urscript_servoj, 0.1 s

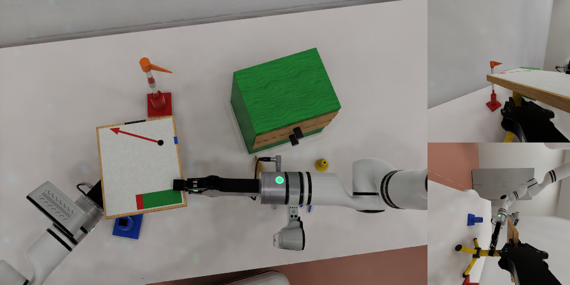R joints 47 102 -20 47 -115 -74 279, 306 42 187, 25 97 0, 0 0 100, 12. L joints -25 -103 158 29 -29 62 -24, 402 99 111, 62 -75 -21, -77 -64 0, 23. Camera 171 13 935, 25 -6 -97, -23 -97 0
servoj([0.8285, 1.7840, -0.3577, 0.8214, -2.0136, -1.2994, 4.8621]) # right
rq_move(206) # right
servoj([-0.4288, -1.7984, 2.7648, 0.5006, -0.5095, 1.0819, -0.4226]) # left
rq_move(160) # left

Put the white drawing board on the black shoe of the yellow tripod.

servoj([0.8353, 1.7921, -0.3569, 0.7896, -2.0138, -1.3045, 4.8875]) # right
rq_move(255) # right
rq_move(255) # left
